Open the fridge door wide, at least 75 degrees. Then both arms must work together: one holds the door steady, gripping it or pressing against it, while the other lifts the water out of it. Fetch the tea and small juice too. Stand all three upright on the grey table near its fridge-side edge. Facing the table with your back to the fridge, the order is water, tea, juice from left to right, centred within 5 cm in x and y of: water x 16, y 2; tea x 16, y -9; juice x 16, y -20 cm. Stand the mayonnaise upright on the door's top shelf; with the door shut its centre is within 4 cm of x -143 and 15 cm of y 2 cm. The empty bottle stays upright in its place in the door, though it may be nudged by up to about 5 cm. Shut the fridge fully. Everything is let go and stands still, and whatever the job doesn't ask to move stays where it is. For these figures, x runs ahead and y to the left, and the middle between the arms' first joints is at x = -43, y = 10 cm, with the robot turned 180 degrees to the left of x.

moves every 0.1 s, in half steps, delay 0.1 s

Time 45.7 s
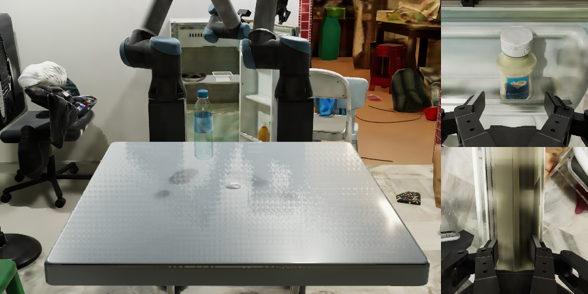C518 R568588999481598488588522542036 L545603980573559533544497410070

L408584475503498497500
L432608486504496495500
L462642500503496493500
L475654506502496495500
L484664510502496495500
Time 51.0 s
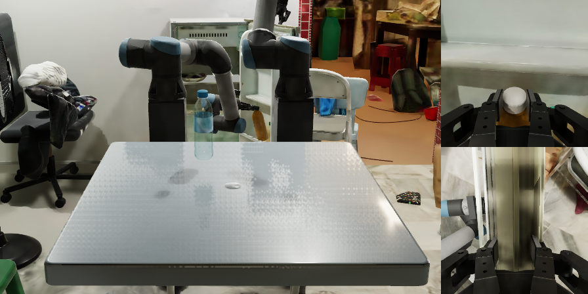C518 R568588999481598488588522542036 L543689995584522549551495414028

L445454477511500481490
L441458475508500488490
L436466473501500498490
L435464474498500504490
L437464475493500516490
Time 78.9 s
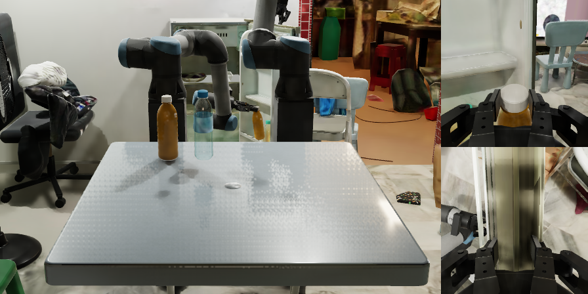C518 R568588999481598488588522542036 L540683961596524516516501401033

L463490476496472514490
L473492483497480512490
L488496492498490504490
L495496496
hold
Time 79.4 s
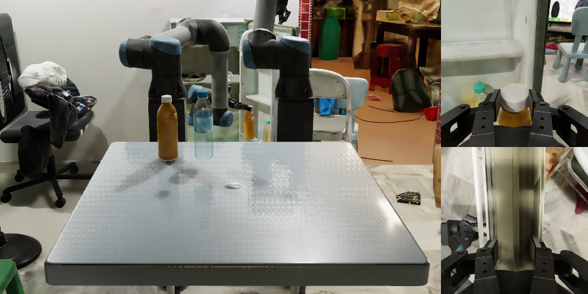C518 R568588999481598488588522542036 L533681956589533532534500406033

hold
hold
R500500500500500500514 L485490495500498500490
R500500500500500500505 L471480491500494500490
R500500500500500500505 L443460485499488502490
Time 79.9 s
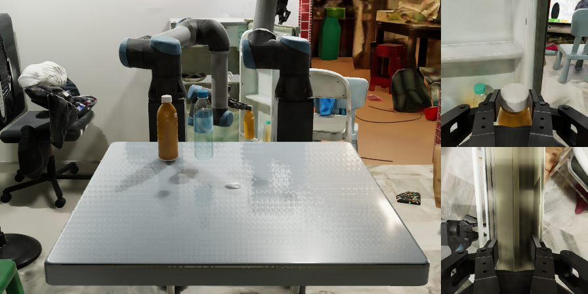C518 R568588999481598488588522542038 L531680956589533533535500406033

L424446483499484502490
L396426477500480500490
L384416475500476500490
L371408469500474500490
L371408469499474502490
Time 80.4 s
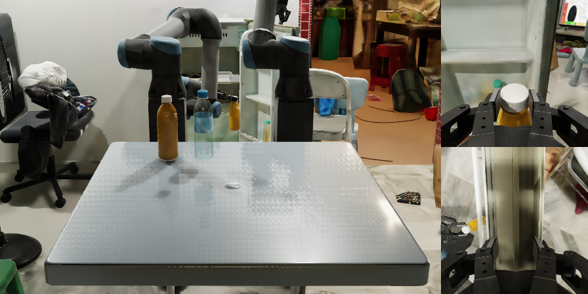C518 R568588999481598488588522542040 L511666951583534545547500412033

L368408466500474500490
L370408467500472500490
L369408464498472499490
L370408462497472501490
L369408460499472502490
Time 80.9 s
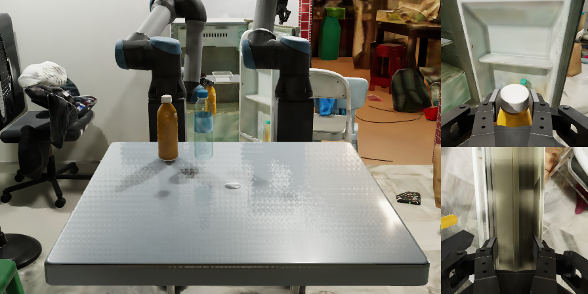C518 R568588999481598488588522542040 L482645943572535560565499424033

L370408458499470502490
R491500496500504500500 L370410458500470500490
R480500491498510499500 L371410456500472500490
R466498487500518500500 L370412452500472500490
R458494485500520500500 L371412450499472502490
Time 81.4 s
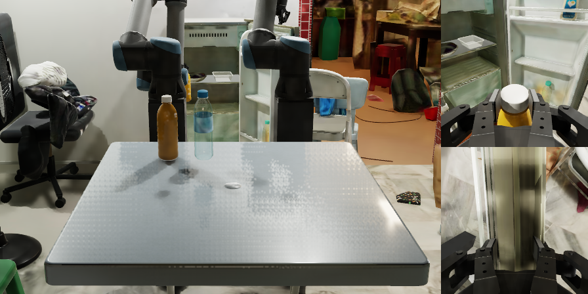C518 R566589999481597488590522538041 L453625933556535575580499440033

R448490485503526499500 L373414446497470501490
R439488483501528498500 L373412446499470502490
R429488483503534499500 L375414441498470499490
R423488485503534499500 L374414438500470500490
R421488490503536499500 L376416434498470499490
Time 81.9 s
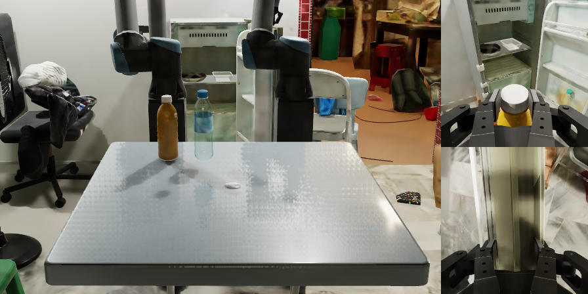C518 R554590999479598492596522517041 L424605921537537585592499460033

R419486494501536498500 L377416433499468502490
R419486500501538498500 L379418427497468501490
R420488503503538499500 L379420423499468502490
R422488508503538499500 L382422417497468501490
R421488510503536499500 L385424414499466502490
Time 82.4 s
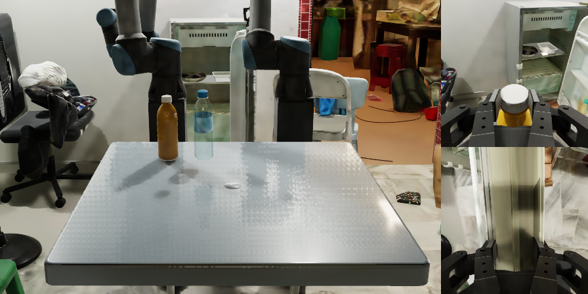C518 R537590999479598498597521488041 L396586905515538591599499484033

R420486516501536498500 L389426405498464499490
R422492521501536498500 L391428402500464500490
R426494528501538498500 L397432393498462499490
R427496530503538499500 L400434386499460502490
R429496536503538499500 L409438377497456501490
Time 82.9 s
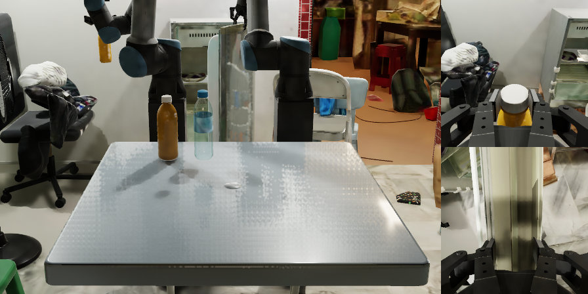C518 R520589999481598504589519460041 L372570882488540591599499513033

R429496540501536498500 L414442370499456502490
R433496544501538498500 L426448363500452500490
R434496547501538498500 L432454356500452500490
R441498548501536498500 L445460352498450499490
R444498549501534498500 L452464346497450501490
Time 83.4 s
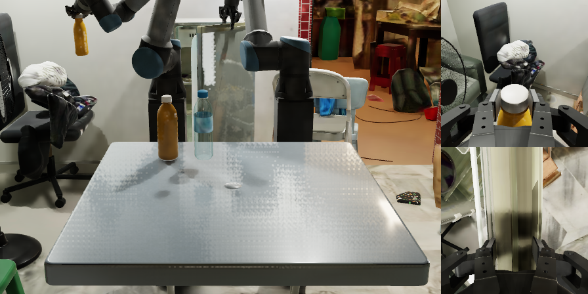C518 R506589999484598510574519435041 L354559852456540581588499548033

R453500545501530498500 L465472341500448500490
R458500543501528498500 L473478338500448500490
R468500536501522498500 L485486337500448500490
R472498531501520498500 L492490336500448500490
R479498521500514500500 L503496334500446500490
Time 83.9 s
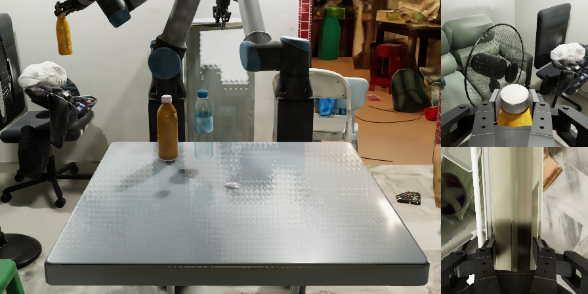C518 R497589999488598514557518420041 L348554816428541557562500579033

R483498518500512500500 L510500335500446500490
R490500508 L520506336499446502490
R492500503 L528512337500446500490
R496500498 L541518338500446500490
R496496500 L548524342500446500490
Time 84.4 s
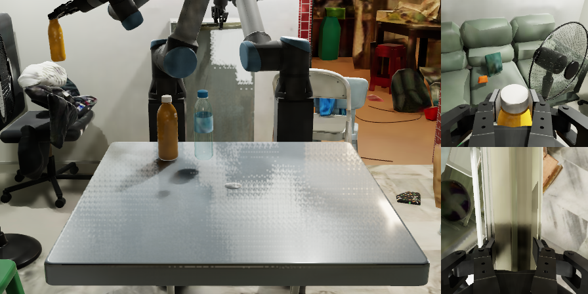C518 R495590999489598514552518416041 L352554779411540522524500597033

R496496500 L557528346500446500490
R496498498 L563532348500446500490
L570536352500446500490
L574540353500446500490
R500494500 L580542359500446500490
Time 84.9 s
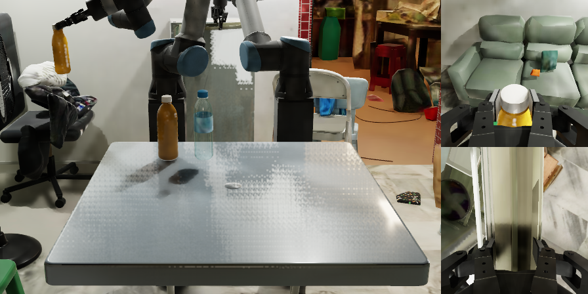C518 R494590999489598514552518417041 L365560745410539483482501598033

R500496500 L585542363500448500490
R500496500 L592546366499448502490
R500496500 L593548369499448502490
L599550371499448502490
L600550374502450501490
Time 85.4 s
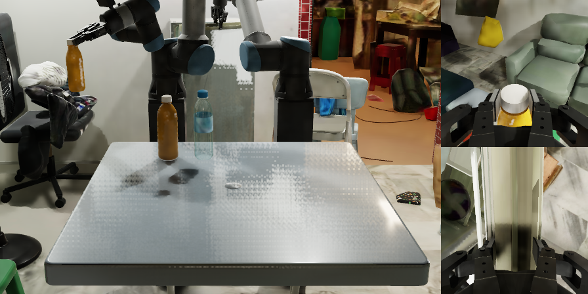C518 R494590999489598514552518417041 L385569714423538448444501583033

L605550377502450501490
L604550378499450502490
L607552382497450501490
L608554384499450502490
L612564395499454502490
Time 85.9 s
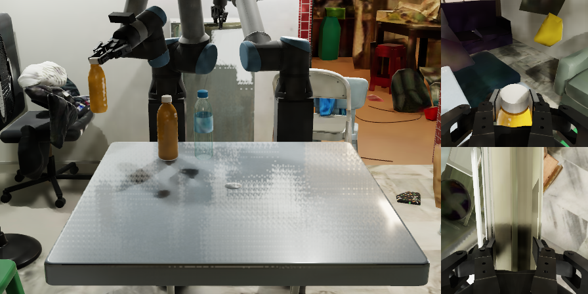C518 R494589999489598514552518417041 L409580687449537422417501555033

L613574402499460502490
L600588427500472500490
L586594447500482500490
L563586474500492500490
L548574482
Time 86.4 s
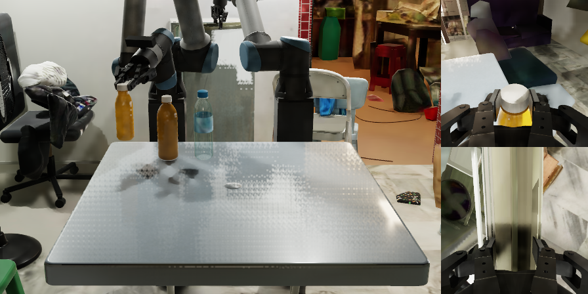C518 R494589999489598514552518417041 L431597670469536412406500534033

L523552493
L511542496
L503530499
L503528499
L501518498
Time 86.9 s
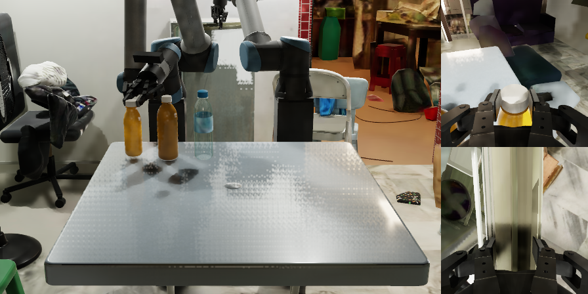C518 R494589999489598514552518417041 L435608668469536412406500533033

L501510498
L501504498
L501504498
L500504500
L500504500
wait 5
R498504504500504500515 L502500501500500500540
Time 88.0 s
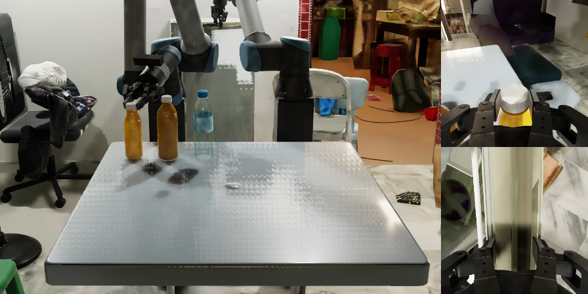C518 R494589999489598514552518417041 L435609668469536412406500533033

R495506506500508500515 L502500501500500500540
R492510512502512501514 L501500503500500500540
R491514516502514501500 L501500503500500500540
R488518521505514502500 L506494516500500500530
R486520526509516504500 L509488528502500501516
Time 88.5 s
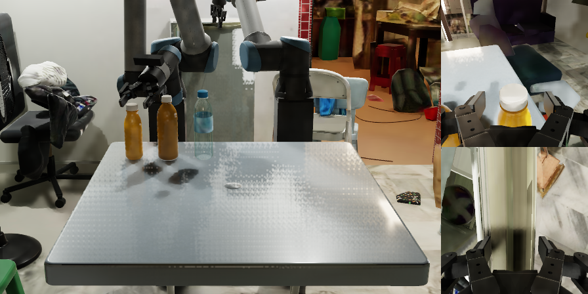C518 R493588999489598517546520413056 L435609669469536412406500533075

R484520530515516507500 L516474551
R484516530516516507500 L519464564
R487514529518514508500 L512442574508496497500
R488510527518514508500 L503426576513492495500
R488508527521514507500 L490418561518488495500
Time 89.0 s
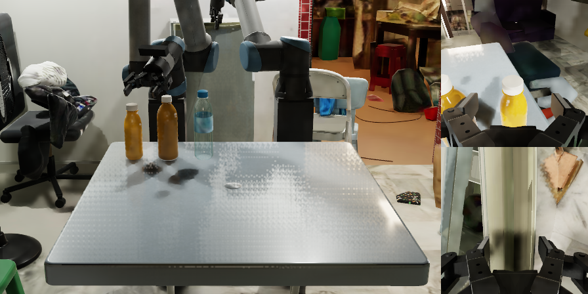C518 R490590999487594531534534412056 L438602681471539413405500532085

R488504527521516507500 L484426545518488495500
R489504528520516505500 L482444525514492498500
R491502529517516506500 L486458520510494498500
R492504527514516502500 L493480510
R492510527510516502500 L498490505
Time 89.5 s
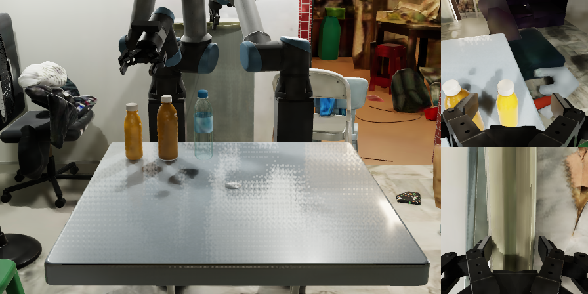C518 R488589999487587548521549416056 L435589689478550416403500525085

R494516523503514499500
R494516523500512500500
R495518520498510499500
R495520520498510499500
R496522518498510499500
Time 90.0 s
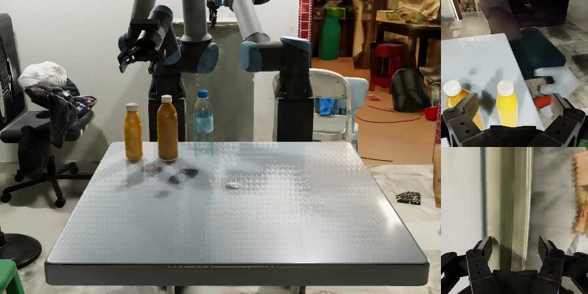C518 R486588999492585552512553416056 L435589689479550416403500524085

R496520518497510501500
R498510510
R498498504
R504476482
R506454468
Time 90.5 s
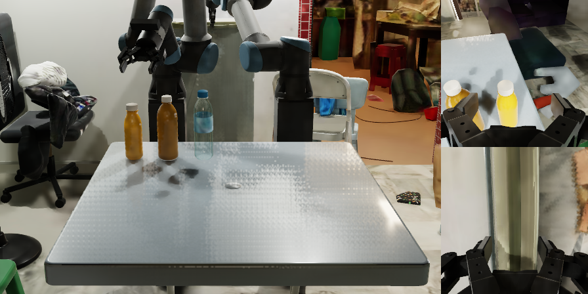C518 R486586999494585552508552415056 L435588690479550416403500524085

R535432452
R558418450501500498500
R590412447503500499500
R603412448
R600424455504500502500
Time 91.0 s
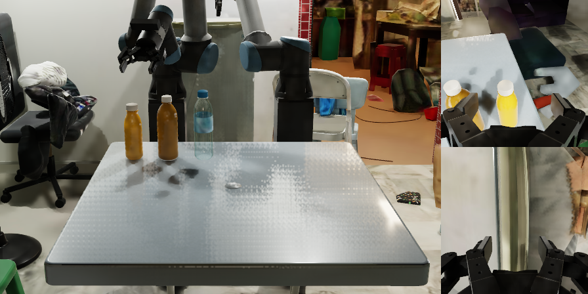C518 R497569999495585553508553415056 L435588690479550416403500524085

R585436464
R559458477
R545472483
R523490493
R512500497
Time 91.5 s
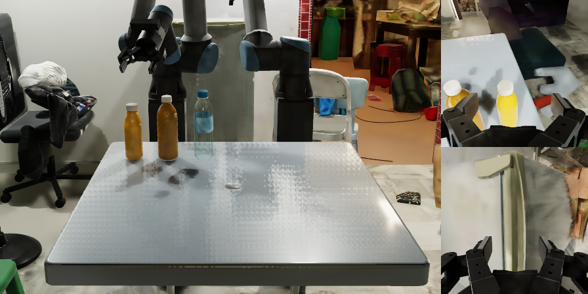C518 R512556999494584554508554416056 L435588690479550416403500524085

R504506502
R504508502
R504506502
R504506502
R502506501
R502506501
R502506501
R502506501
R500506500
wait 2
